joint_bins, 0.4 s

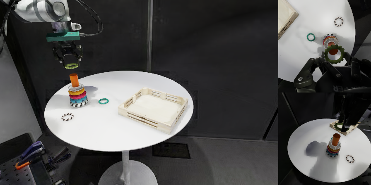R joints 10 11 26 -117 -6 129 -21, 481 341 244, 3 0 -100, -88 48 -2, 67. Camera 189 -478 520, 61 63 -48, 72 -69 0

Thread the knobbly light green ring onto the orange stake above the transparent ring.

128 133 128 127 124 134 132 78
